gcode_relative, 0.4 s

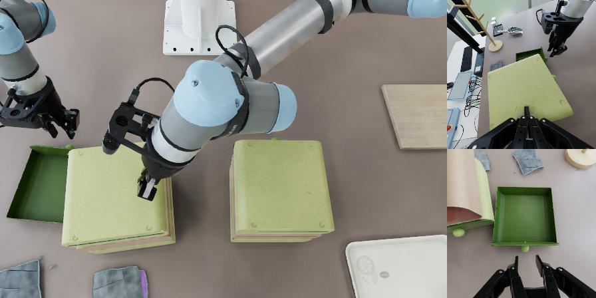R 470 -377 87, 20 -3 -98, -12 -99 0, 44. L 663 -118 242, 5 -45 -89, -96 22 -16, 0. Camera 850 8 806, -41 6 -91, 5 100 4

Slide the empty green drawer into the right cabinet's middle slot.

T1 G91 G1 X5.0 Y-0.2 Z-23.5 A0.0 B0.0 C0.0 S44.2
